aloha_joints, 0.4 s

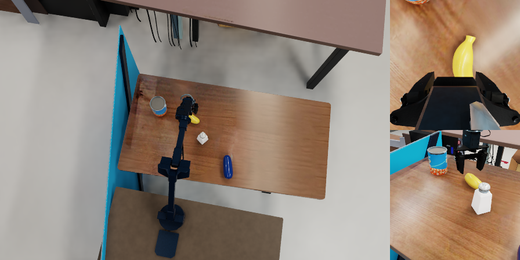R joints 2 34 -23 1 80 -54, 424 15 68, -3 0 -100, 83 -56 -2, 56. Camera 33 -93 1284, 27 6 -96, 19 -98 0
[0.032, 0.593, -0.408, 0.014, 1.392, -0.951, 1.00]

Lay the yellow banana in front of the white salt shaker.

[0.019, 0.671, -0.391, 0.019, 1.301, -0.965, 1.00]
